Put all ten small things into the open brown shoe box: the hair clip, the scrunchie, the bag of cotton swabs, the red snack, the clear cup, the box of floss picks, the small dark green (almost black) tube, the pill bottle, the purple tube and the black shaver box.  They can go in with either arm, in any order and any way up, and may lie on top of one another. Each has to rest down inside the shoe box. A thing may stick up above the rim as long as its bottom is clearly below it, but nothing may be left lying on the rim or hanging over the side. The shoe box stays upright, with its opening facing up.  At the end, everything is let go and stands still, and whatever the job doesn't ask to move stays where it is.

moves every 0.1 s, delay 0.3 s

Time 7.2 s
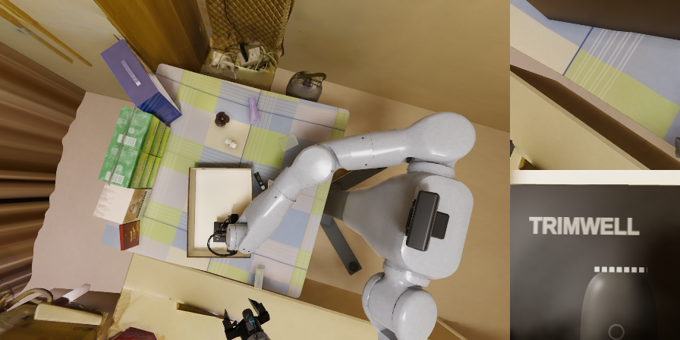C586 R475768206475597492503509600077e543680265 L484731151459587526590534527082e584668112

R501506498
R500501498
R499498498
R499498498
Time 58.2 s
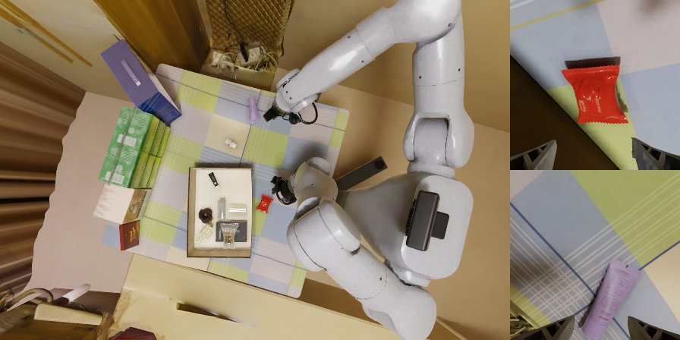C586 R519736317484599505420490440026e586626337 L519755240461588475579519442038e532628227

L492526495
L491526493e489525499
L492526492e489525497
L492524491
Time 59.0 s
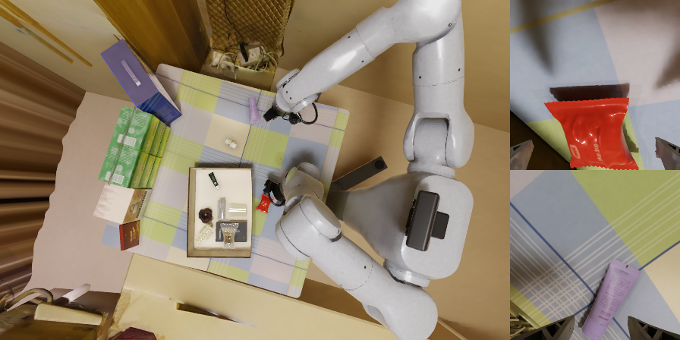C586 R519736317484599505420490440026e586626337 L513772237461588474579518442062e528642228

L495510496
L497506497
L499502498
hold
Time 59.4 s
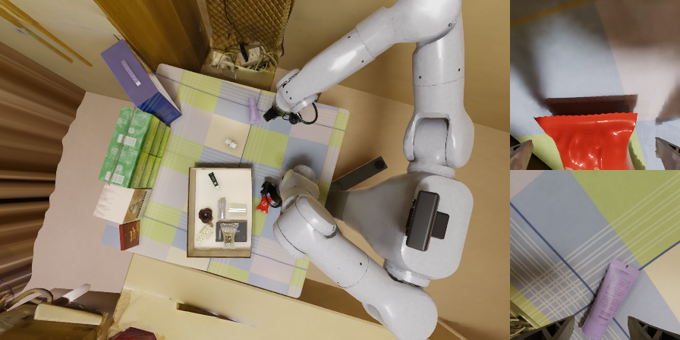C586 R519736317484599505420490440026e586626337 L511778235461588474579518442063e527647228

hold
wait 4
L500501499500500500460
L500502499500500500460
L500502500500500500460
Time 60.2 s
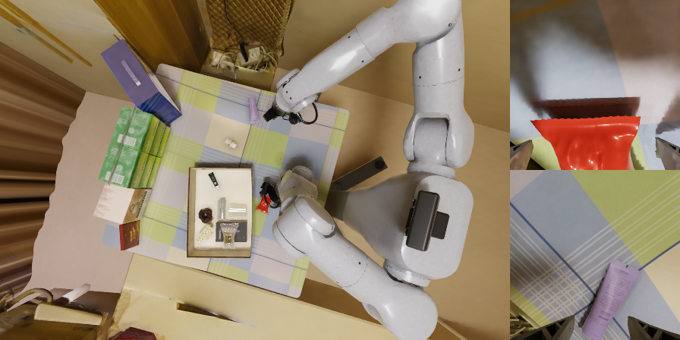C586 R519736317484599505420490440026e586626337 L511779235461588474580518442063e526648228

L500502501500500500461
L500502501500500500461
L500501501500500500461
hold
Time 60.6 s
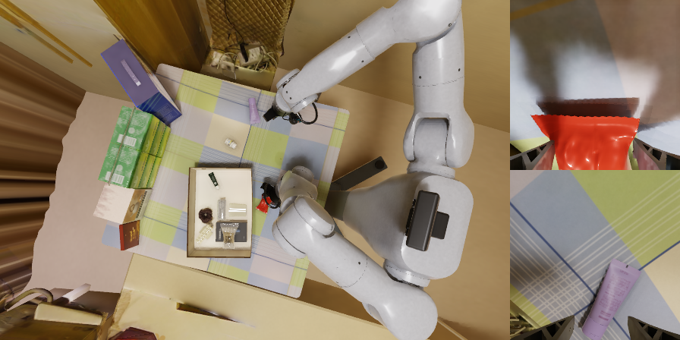C586 R519736317484599505420490440026e586626337 L511779235461588474580518442039e526648228

hold
L502491502
L505480503
L509461507500503498465
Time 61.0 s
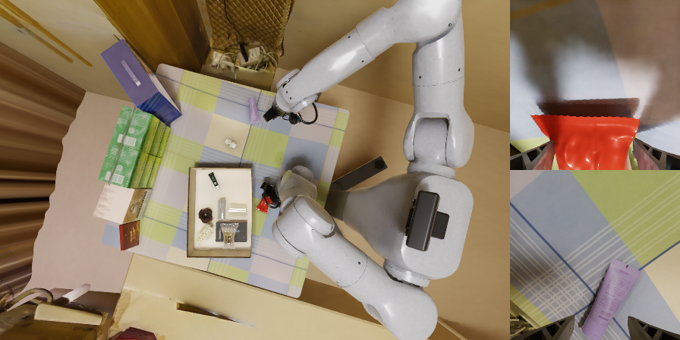C586 R519736317484599505420490440026e586626337 L511779235461588473580518442039e526647228

L511447509500506497479
L501436511500511496493
L495433511499515494500e513438474
L476438510500516494500e512446469
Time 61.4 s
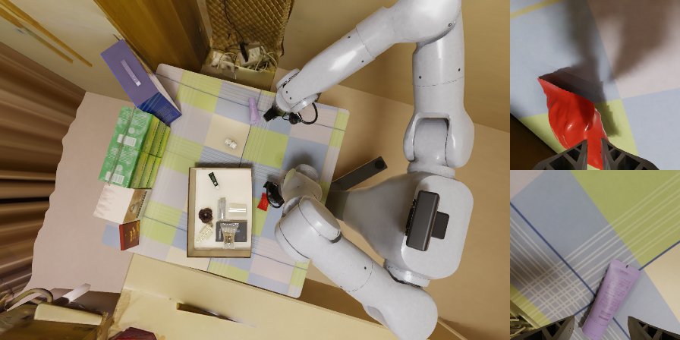C586 R519736317484599505420490440026e586626337 L514772235463589474579516441006e527641227

L500500500500500500500
L500500500500500500500
L511498501498507493500
L491487504
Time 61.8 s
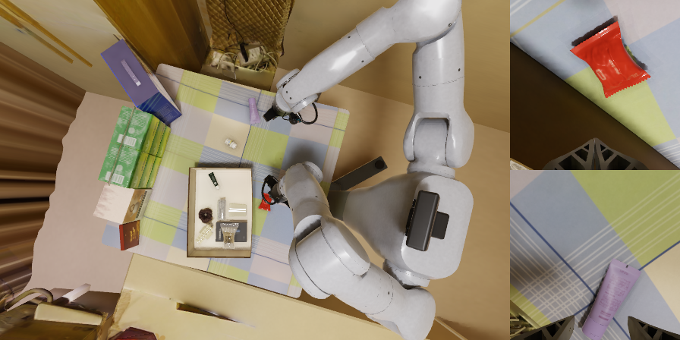C586 R519736317484599505420490440026e586626337 L512747239468592480566507425000e532618219

L499498501
hold
hold
L506508504502495501540
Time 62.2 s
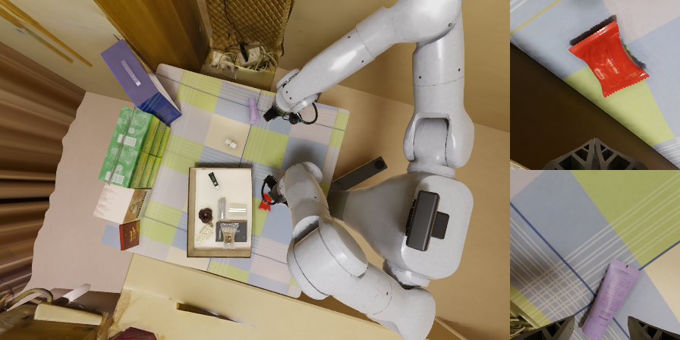C586 R519736317484599505420490440026e586626337 L512748239468592479566507425000e531619218

L511517506503490502540
L515526505503486502540
L513529504503483502531
L508531500503483502518
L502531497503483502507e497526511
L497530493502489501500e501520513
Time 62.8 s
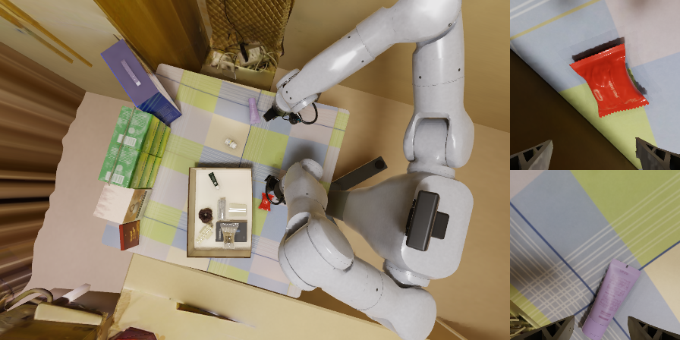C586 R519736317484599505420490440026e586626337 L515753241467592479575512435042e528625219

L491528493500497502500
L492527491
L494526492
L495521493
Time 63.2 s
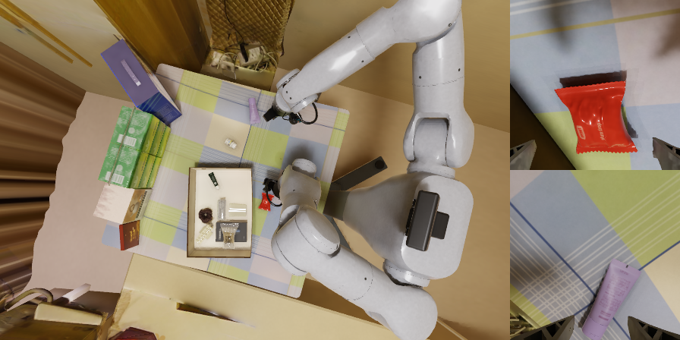C586 R519736317484599505420490440026e586626337 L516765240470592476587517454060e525636222

L496516495
L497513496
L498512496
L500508498e503504505
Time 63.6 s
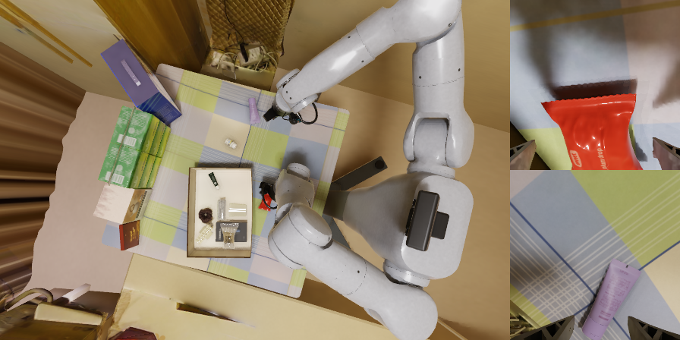C586 R519736317484599505420490440026e586626337 L512775237469592475588517455060e524644224

L501503499e503501505
hold
hold
hold
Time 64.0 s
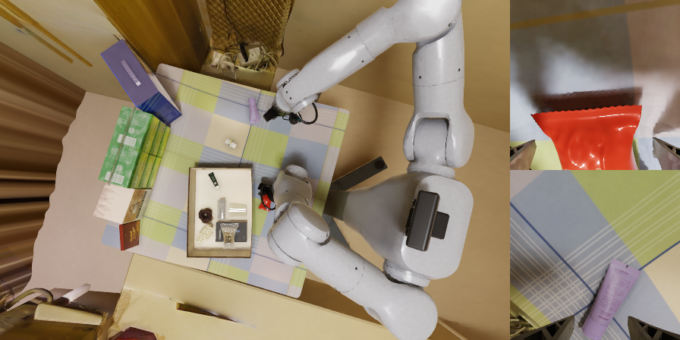C586 R519736317484599505420490440026e586626337 L511779236469592475588517455060e523647224

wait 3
L500501500500500500460
L500501500500500500460
L500501500500500500460
L500502501500500500460
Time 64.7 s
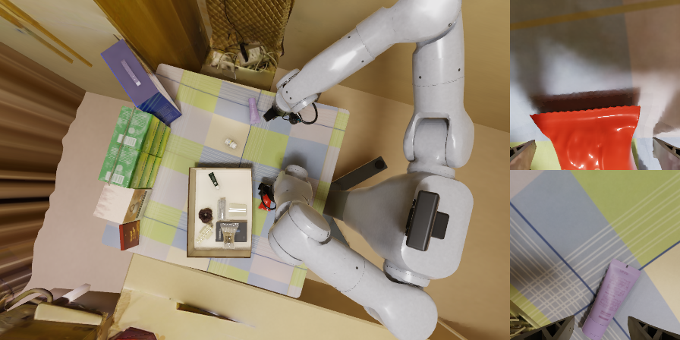C586 R519736317484599505420490440026e586626337 L511779236469592475588517455060e524647225

L500502501501500500461
L500502501501500500461
L501502500
L501502500
